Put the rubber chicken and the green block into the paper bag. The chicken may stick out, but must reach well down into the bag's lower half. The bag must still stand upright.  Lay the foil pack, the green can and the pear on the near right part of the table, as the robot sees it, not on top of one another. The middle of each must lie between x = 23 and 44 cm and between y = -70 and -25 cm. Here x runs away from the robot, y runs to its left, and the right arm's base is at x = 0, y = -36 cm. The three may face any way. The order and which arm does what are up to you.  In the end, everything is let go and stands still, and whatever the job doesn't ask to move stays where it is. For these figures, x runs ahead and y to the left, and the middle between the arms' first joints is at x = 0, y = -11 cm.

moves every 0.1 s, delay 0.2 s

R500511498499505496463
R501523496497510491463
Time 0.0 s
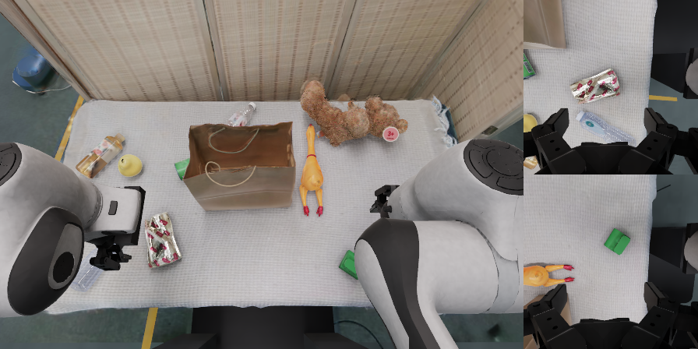C567 R558648280501600500498500400085e557563161 L431648280500600500501500400085e433563161

R502550491494522481466
R503574487491531472476
R503593485489537467485
R503602485488539466495
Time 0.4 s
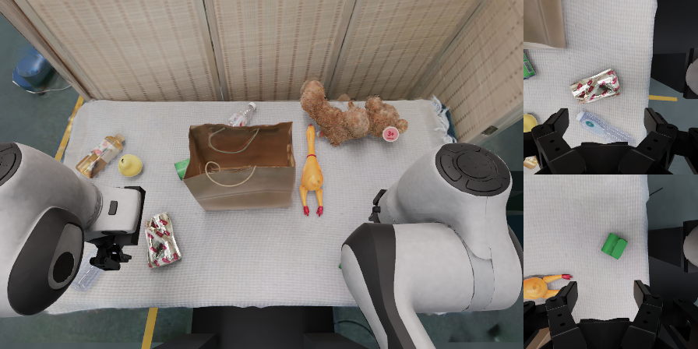C567 R558654278510599497485498401058e554562165 L431648280500600500501500400085e433563161

R502604488490532473500
R500603492491525480500
R499587497494516490500
R497571500496510496500
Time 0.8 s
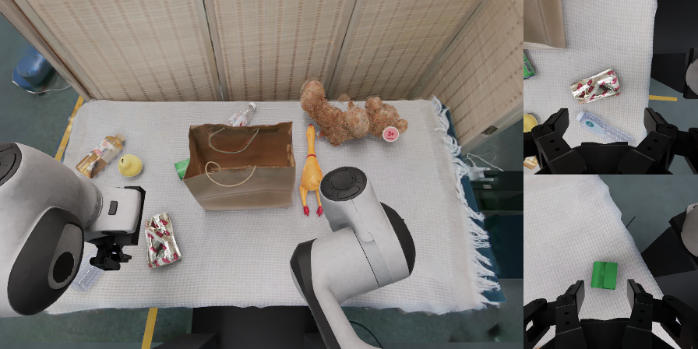C567 R559680273538590480452501412048e548557186 L431648280500600500501500400085e433563161

R496544504498505499500
R497523505499503500500
R497509505
R498502505
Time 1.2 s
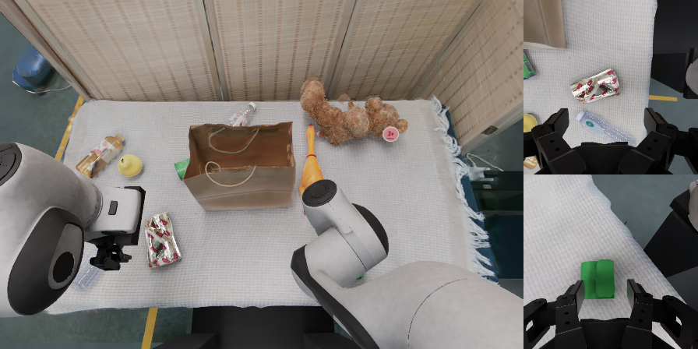C567 R560700271541587472443499418048e551557210 L431648280500600500501500400085e433563161

R499501504
R499501502
hold
R500502500
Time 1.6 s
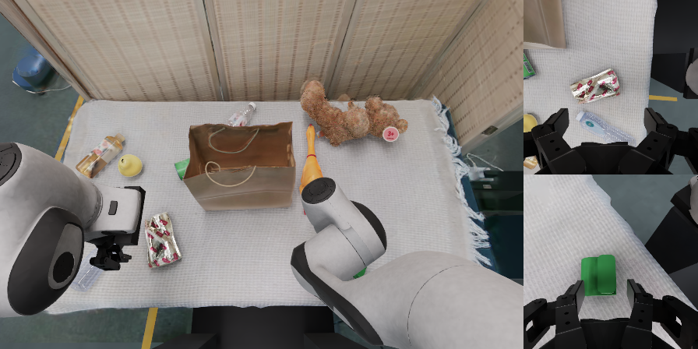C567 R559701272540587472443500418048e552557212 L431648280500600500501500400085e433563161

R501502499
hold
hold
hold
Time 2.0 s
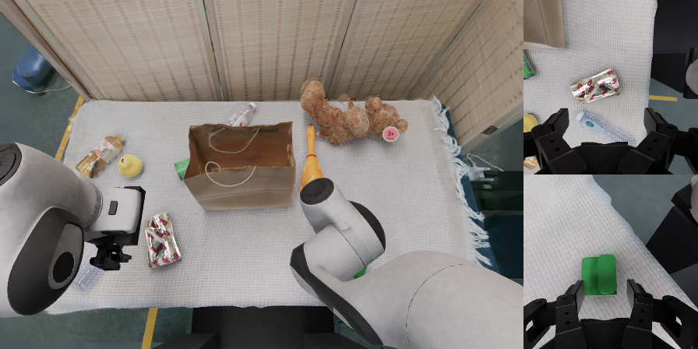C567 R559701272541587472443500418048e552557213 L431648280500600500501500400085e433563161

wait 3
R501504499
R502509498500499500500
R503517496
R505524494500498500500
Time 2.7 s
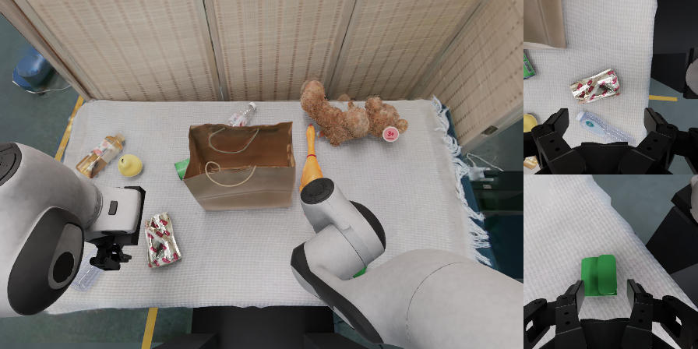C567 R559701272541587471443500418048e553557214 L431648280500600500501500400085e433563161

R505526492
R506527491
R505521492
R504516494
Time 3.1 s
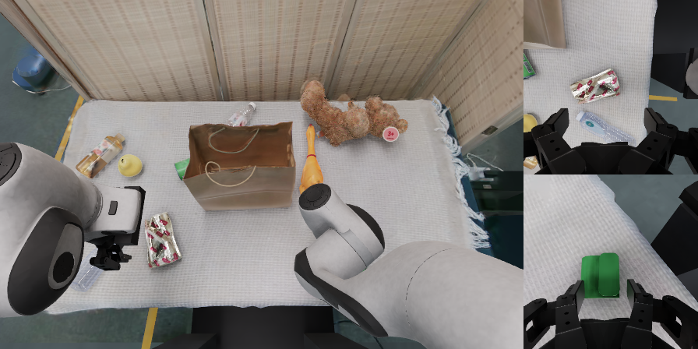C567 R560707272542586473445501417048e554558218 L431648280500600500501500400085e433563161

R503510495
R503505497
R503502498
R503501498
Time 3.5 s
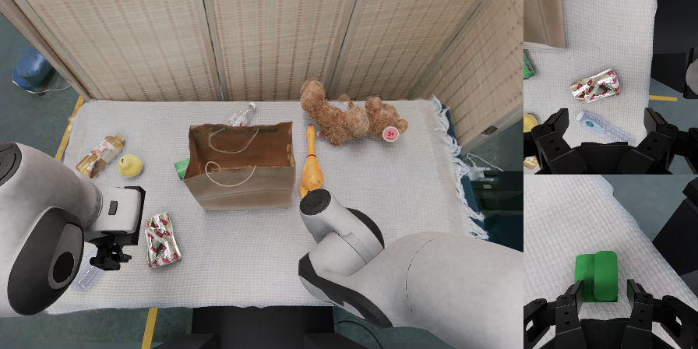C567 R561711270542586472445500417048e556560223 L431648280500600500501500400085e433563161

R503501498
R503501498
R502501498
R501500497
R500500497
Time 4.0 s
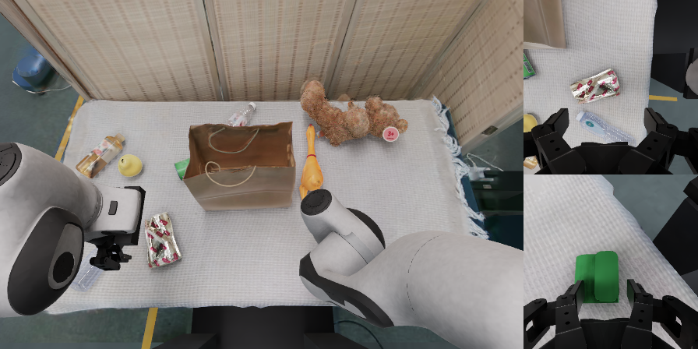C567 R561712271542587472444500417048e556560223 L431648280500600500501500400085e433563161

hold
hold
hold
R500498501
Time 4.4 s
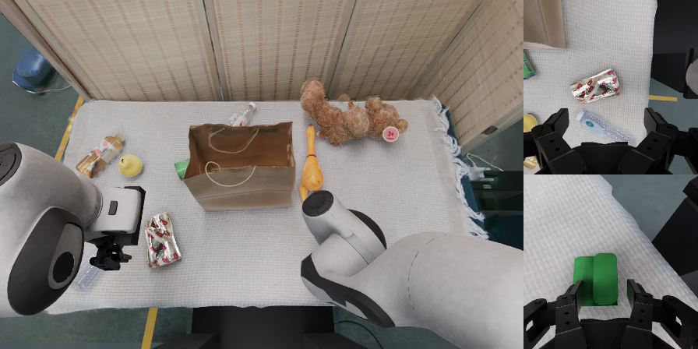C567 R561712270541587472444500417048e557560223 L431648280500600500501500400085e433563161

R500498501
R500498501
R500498501
R501498501
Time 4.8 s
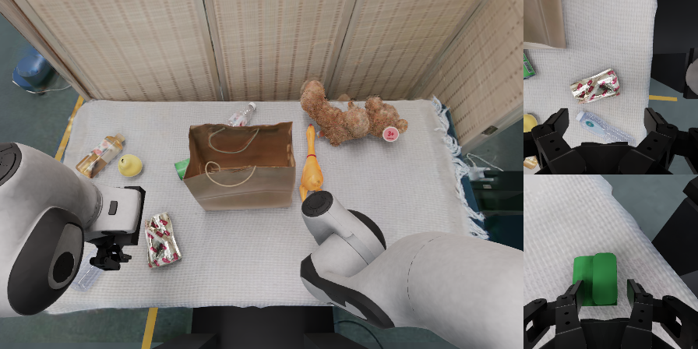C567 R561712270541587472444500417048e556560223 L431648280500600500501500400085e433563161

hold
hold
hold
hold
R500500499499500500460
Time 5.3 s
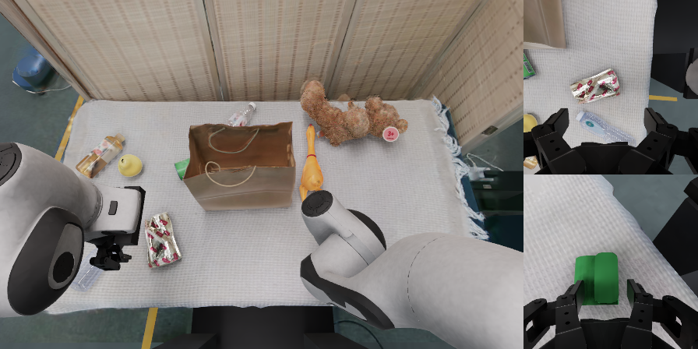C567 R561712270541587473444500417048e556560223 L431648280500600500501500400085e433563161

R500500499499500500460
R500500499499500500460
R500500499499500500465
R500500498499500500474
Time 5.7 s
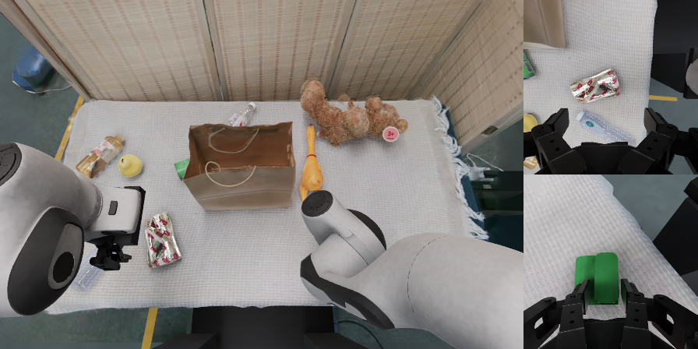C567 R561712270542587473444501417031e556560223 L431648280500600500501500400085e433563161

R500501498499500500475
R500501498499500500475
R500501498499500500475
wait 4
R499490495
R499480490
R496455491499495502490
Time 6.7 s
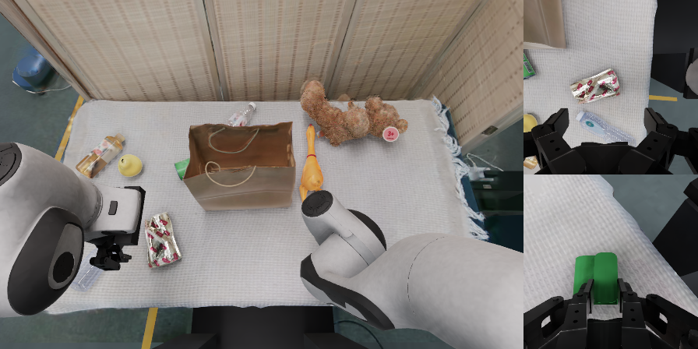C567 R562711270542587472444500417025e556559222 L431648280500600500501500400085e433563161

R495432495500489502490
R491416516501476505490
R487409534501466507490
R484411549500458510490
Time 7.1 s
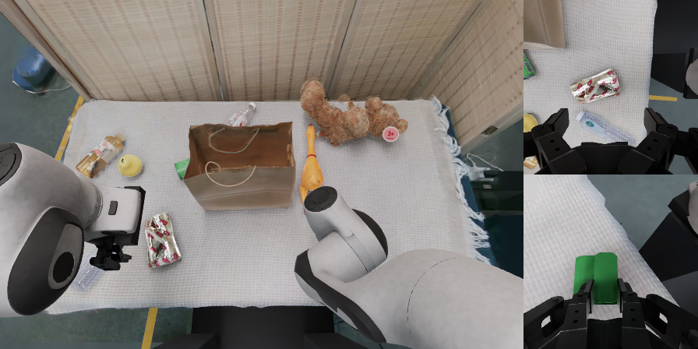C567 R560703267539586469448493415025e553557212 L431648280500600500501500400085e433563161

R482415559498454511490
R480420564495453513490
R479425566494453513490
R478427567492453513490
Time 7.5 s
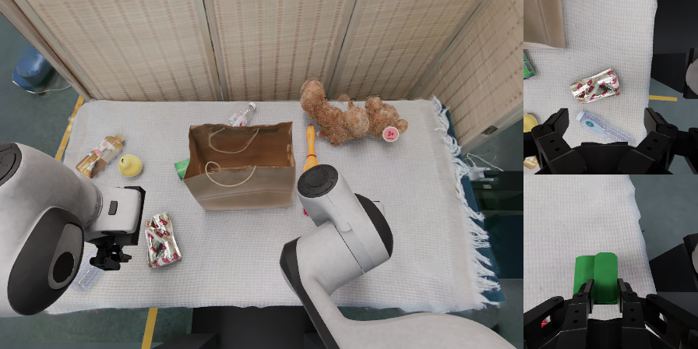C567 R555678280541590485487489401025e549556192 L431648280500600500501500400085e433563161

R478428568492452513490
R476429569492452513490
R473431570492452513490
R466436571491452513490
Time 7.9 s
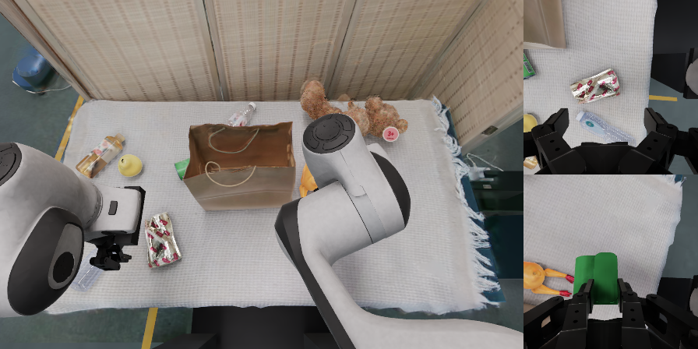C567 R549657298533594498537485408025e551556190 L431648280500600500501500400085e433563161

R460440572491452513490
R446452569490452513490
R435462566491451512490
R424480556491452512490
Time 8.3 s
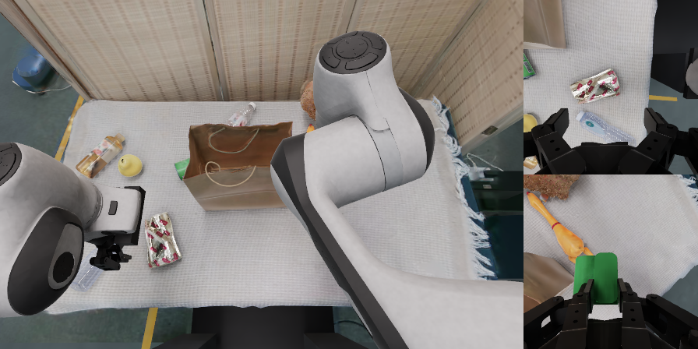C567 R539637316520598505578487438025e553556197 L431648280500600500501500400085e433563161

R417493548491453512490
R428503536492462510490
R442506527494470508490
R466503520496482505490
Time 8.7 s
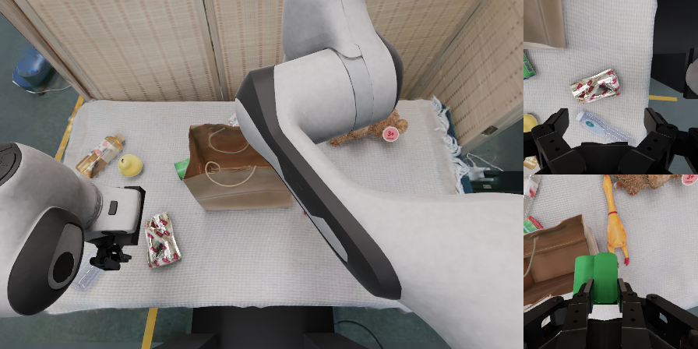C567 R518631328506600503598494483025e552557212 L431648280500600500501500400085e433563161

R485499516498490503490
R496494513500496502490
R500492510
R500493508
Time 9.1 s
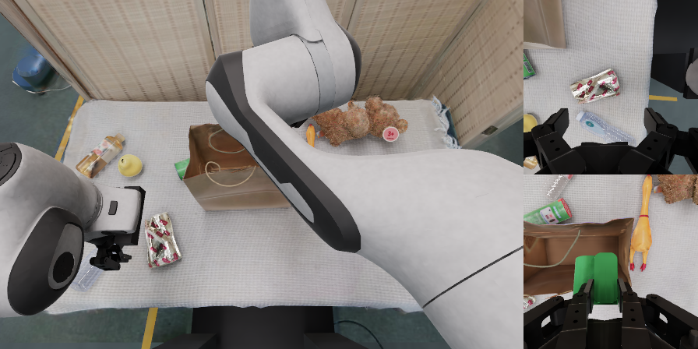C567 R507634332501600499600499503025e550559221 L431648280500600500501500400085e433563161

R501494508
R501495507
R501498506
R501500504
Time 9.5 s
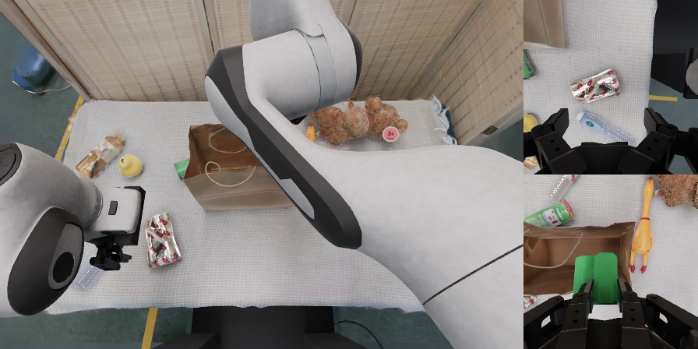C567 R506632333501600500600499504025e550559222 L431648280500600500501500400085e433563161

R500501502
hold
hold
R499500498
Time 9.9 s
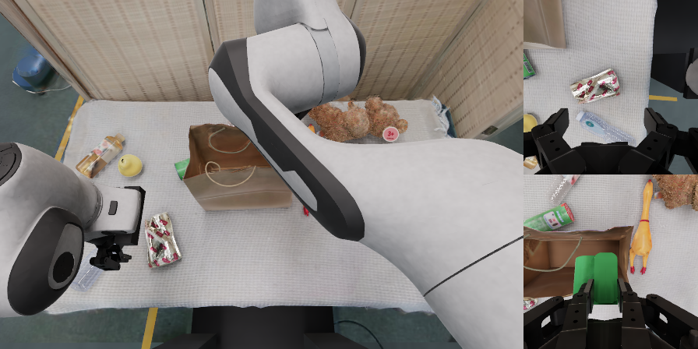C567 R507632335500600500600500504025e550560223 L431648280500600500501500400085e433563161

hold
hold
hold
hold
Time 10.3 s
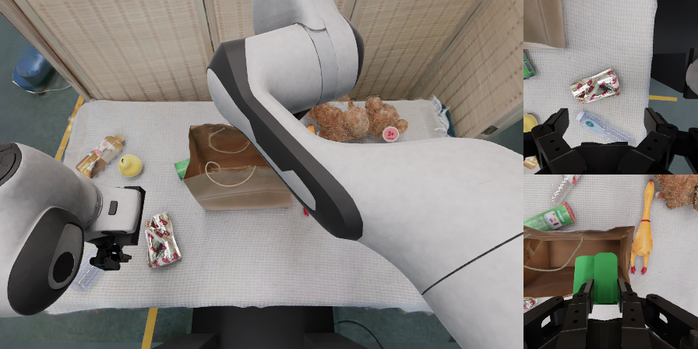C567 R507632335500600500600500504025e550560223 L431648280500600500501500400085e433563161

R499508499
R497517498500499500490
R496539498
R495559498
R494575498501499499490
R495583497501499498490
R494583495502499494490
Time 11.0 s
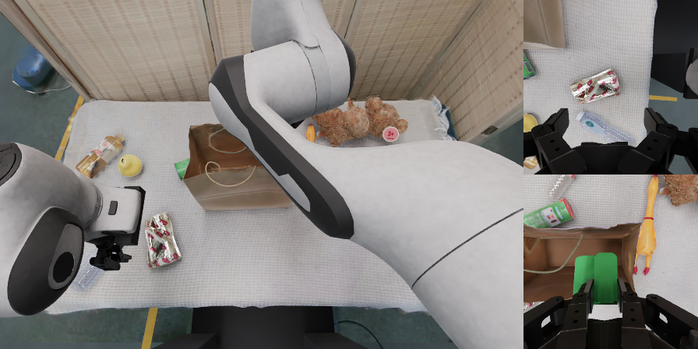C567 R506641334500600499600500505025e550560224 L431648280500600500501500400085e433563161

R494581493503500491490
R492579492504500490490
R491577490504501491490
R493571492504501494490
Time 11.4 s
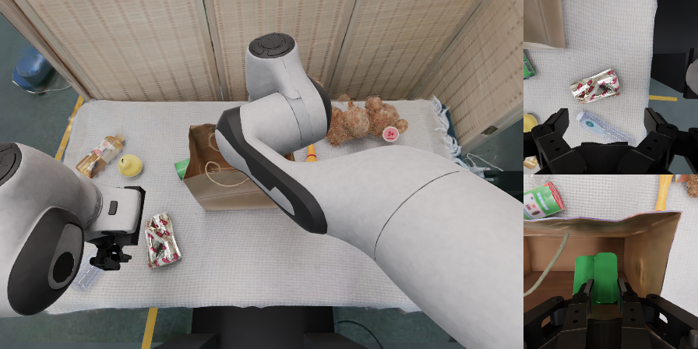C567 R504665332504600497600496507025e548563230 L431648280500600500501500400085e433563161

R497566493504501497490
R499554497504501498490
R501545499504501499490
R501531501504501499490
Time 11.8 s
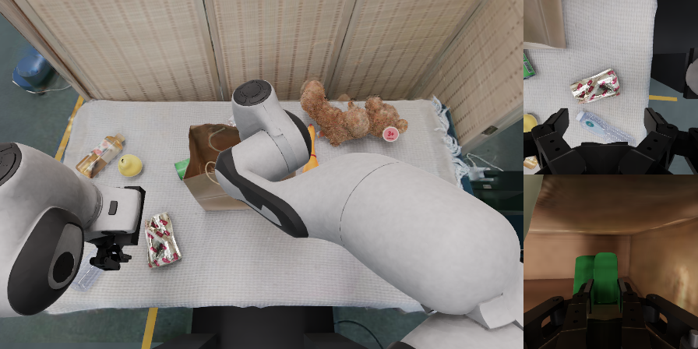C567 R502685329509600497599491507025e546567237 L431648280500600500501500400085e433563161

R500522502504501499490
R500513502504501499490
R500507502504501498490
R500504502504500498490
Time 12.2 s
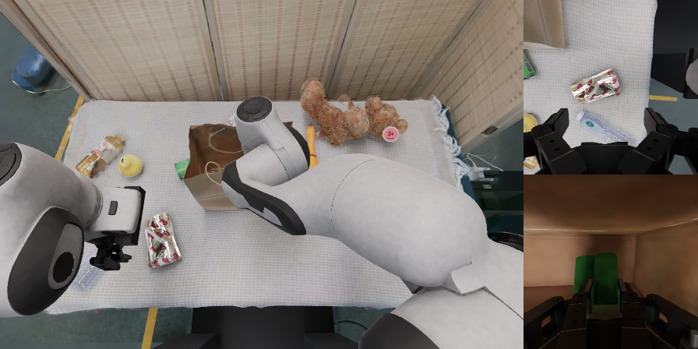C567 R503695328509600497599491507025e546569241 L431648280500600500501500400085e433563161

R500504502504500498490
R500504501504500499490
R500504501504501499490
R500504500503501499490
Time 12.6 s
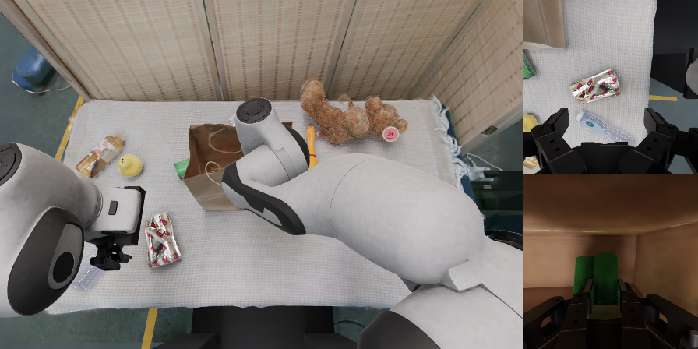C567 R503695329509600498599491507025e545570242 L431648280500600500501500400085e433563161

R500502499
hold
hold
hold
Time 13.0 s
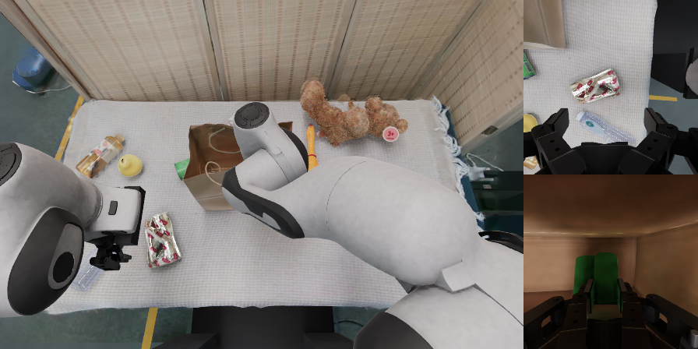C567 R502696329510599500599490506025e545570241 L431648280500600500501500400085e433563161

R501498500
hold
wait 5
R501500499500500500517
R501500499499500500517
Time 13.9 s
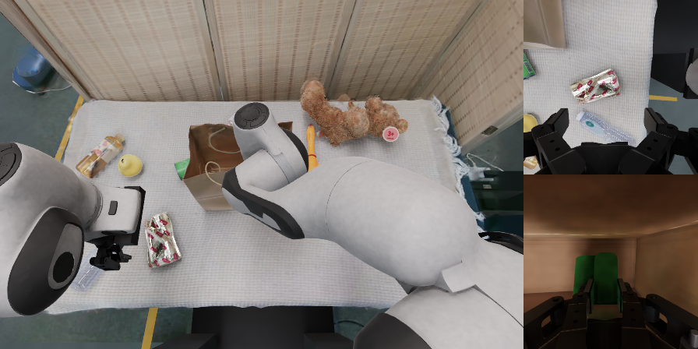C567 R502696329510599501599490505025e545570241 L431648280500600500501500400085e433563161

R501500499499500500517
R500500499499500500511
hold
hold
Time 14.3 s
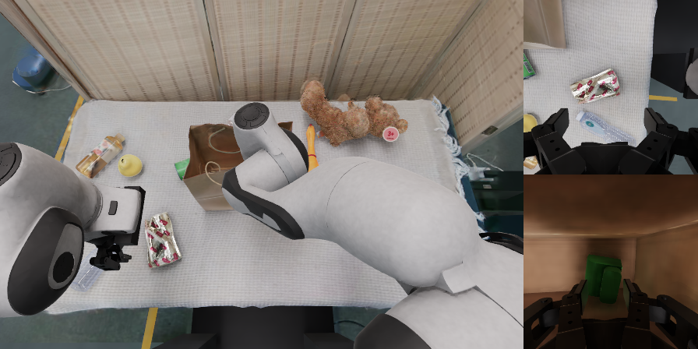C567 R502696329510599501599490505041e545570241 L431648280500600500501500400085e433563161

hold
R498489499499500502500
R496478500499500505500
R493451501499500508500
R491428503499499510500
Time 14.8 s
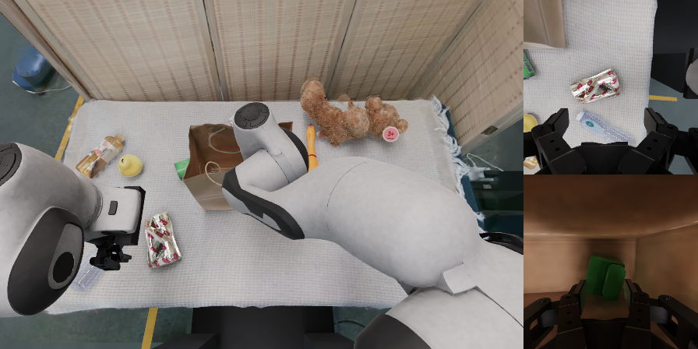C567 R502695329510600501599490505042e545569240 L431648280500600500501500400085e433563161

R493409505499498508500
R494400507499498506500
R498398507499498504500
R500402507499498503500
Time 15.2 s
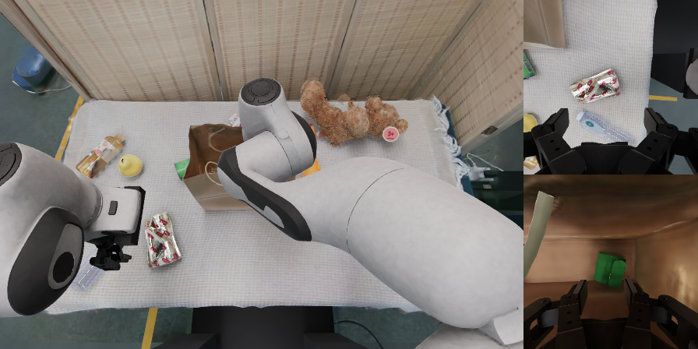C567 R501677330503600500600497504042e547565233 L431648280500600500501500400085e433563161

R517418503499499503500
R533433498498500504500
R557461491498500504500
R575482485498501504500
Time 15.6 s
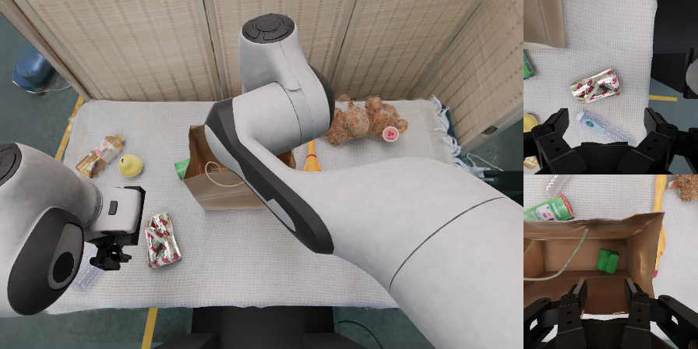C567 R503648331501600502600499503042e549560222 L431648280500600500501500400085e433563161

R583506479498501504500
R585523472499501504500
R572545470499501504500
R558560471501501504500
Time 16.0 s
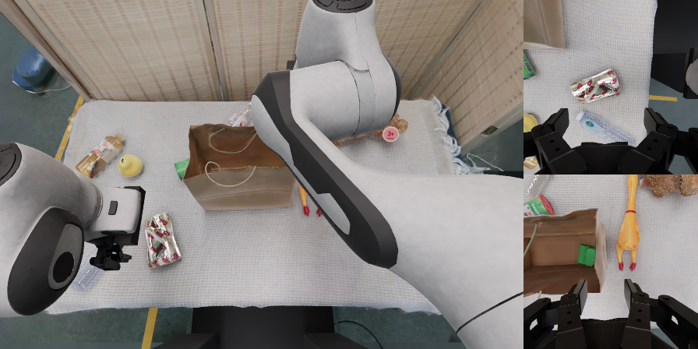C567 R525641328499600500600501500042e553557213 L431648280500600500501500400085e433563161

R537577475502501504500
R521588479502501504500
R507594484502500504500
R500596489502500503500
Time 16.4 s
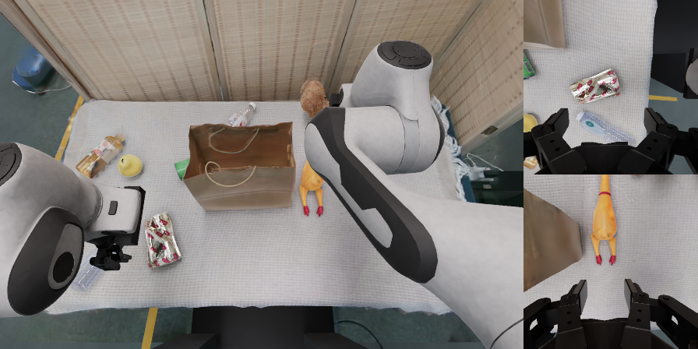C567 R543657320496600498600503496042e555556209 L431648280500600500501500400085e433563161

R497597496502500503500
R495597500501500503500
R493581504
R492565507
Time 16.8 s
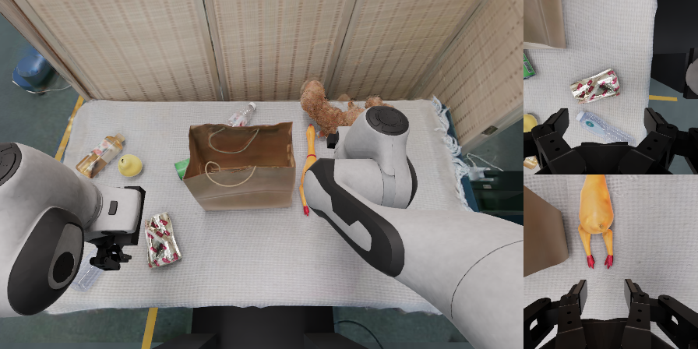C567 R545685314495600499600505495042e556558216 L431648280500600500501500400085e433563161

R493540510
R494520511502498501500
R494507512502498501500
R495501512503498501500
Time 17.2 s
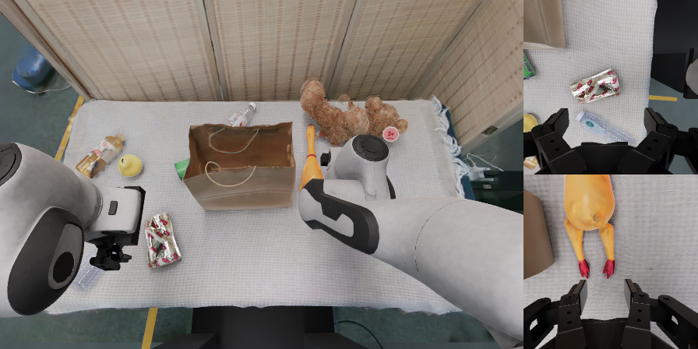C567 R545703313494600498600506494042e557562229 L431648280500600500501500400085e433563161

R495500512502498501500
R496501510
R496502508
R497504506
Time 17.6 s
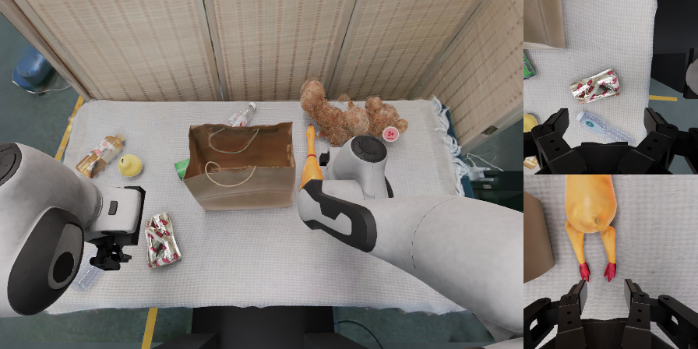C567 R544704314494600499600506494042e557562230 L431648280500600500501500400085e433563161

R498504504
R500504502
R501502501
hold
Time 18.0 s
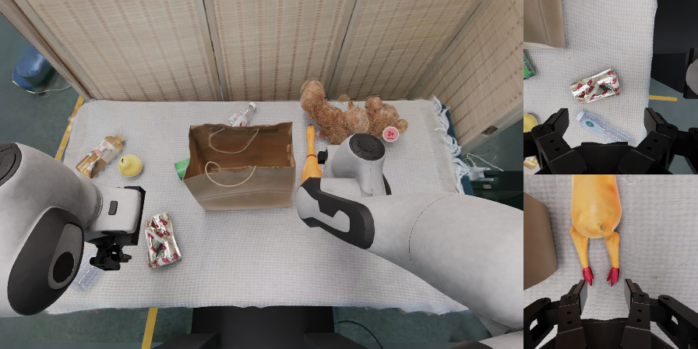C567 R543704316493600500600507496042e556563231 L431648280500600500501500400085e433563161

hold
hold
hold
hold
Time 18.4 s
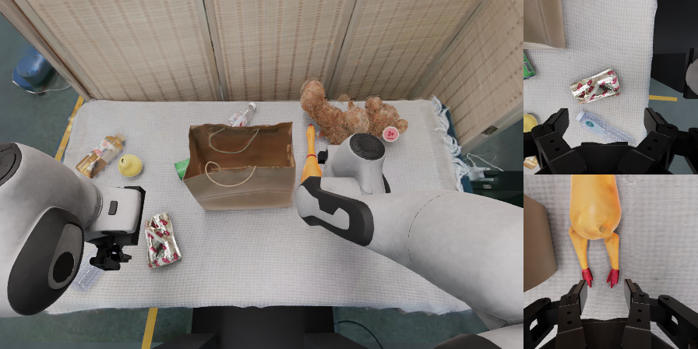C567 R543705316493600500600507496042e557563232 L431648280500600500501500400085e433563161

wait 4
R499508499500500500538
R497517500500500500538
R495532502500500500535
R493546503500500500525
R492550503500500500517
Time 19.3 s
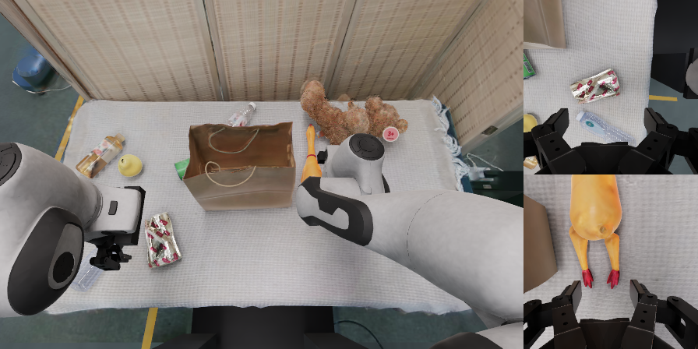C567 R543706316493600500600507496059e556564233 L431648280500600500501500400085e433563161

R493548504500500500507
R494537506
R496526507
R498515508
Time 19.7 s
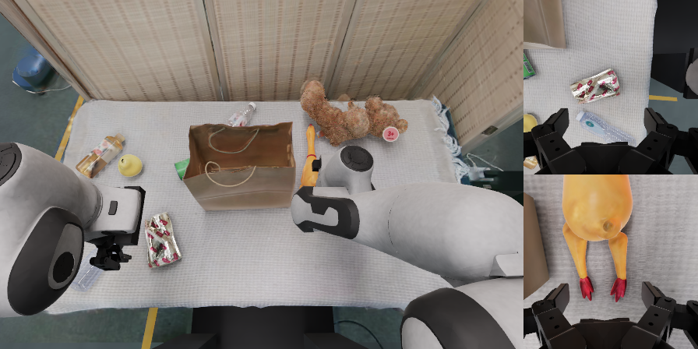C567 R541717316492600500600508497080e556568241 L431648280500600500501500400085e433563161

R499508507
R499504505
R499503504
R499504503
